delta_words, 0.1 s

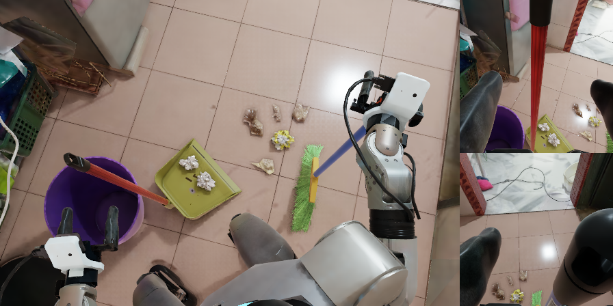R 288 649 297, 34 37 86, 93 -1 -37, 71. L -250 711 78, -8 27 96, 99 -7 10, 69. Camera 1473, 0 97 26, 100 0 0

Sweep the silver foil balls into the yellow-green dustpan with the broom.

R down 3 near 2 tipnear 1 open 1 L left 1 up 1 tipaway 0 open 2
